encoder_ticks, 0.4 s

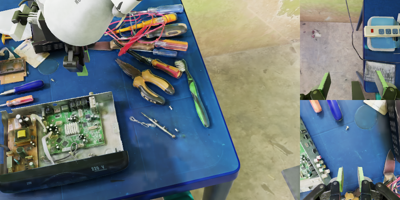R joints 33 30 13 -114 -12 142 -16, 421 -36 62, 1 -1 -100, 95 -32 1, 31. L joints 5 -62 7 -160 1 125 9, 350 530 400, 47 -2 -88, 0 -100 3, 87. Camera -109 -53 709, 52 -14 -85, -27 -96 -1
2429,2385,2198,751,1913,3659,1867,31,2100,1342,2124,227,2055,3472,2154,87

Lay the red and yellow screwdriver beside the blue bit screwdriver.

2395,2303,2181,630,1948,3707,1916,31,2100,1342,2124,227,2055,3472,2154,87
